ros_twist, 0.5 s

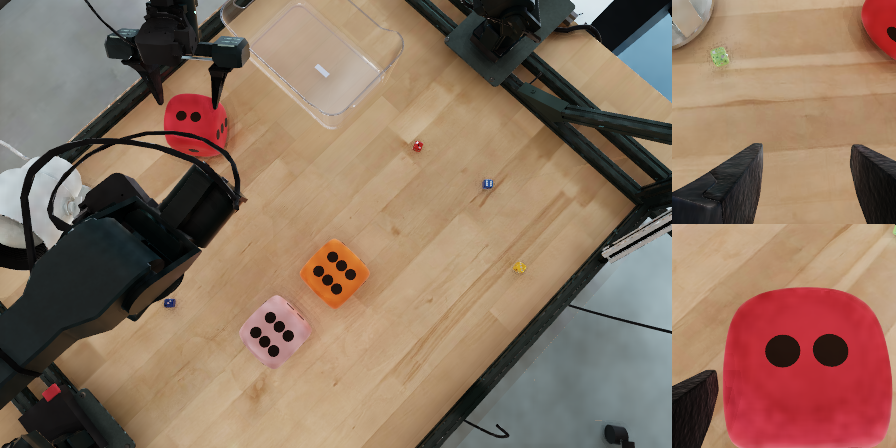R 255 -20 91, -45 54 -71, 76 65 1, 79. L 112 120 148, 47 -4 -88, -8 -100 0, 37. Camera -105 21 705, 11 -10 -99, -71 -71 0

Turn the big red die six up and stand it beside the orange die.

right_twist: {linear: {x: -0.011, y: 0.011, z: -0.016}, angular: {x: 0.00, y: 0.00, z: 0.00}}
right_gripper: {position: 0.060}
left_twist: {linear: {x: 0.000, y: 0.000, z: 0.001}, angular: {x: 0.00, y: 0.00, z: 0.00}}
left_gripper: {position: 0.036}
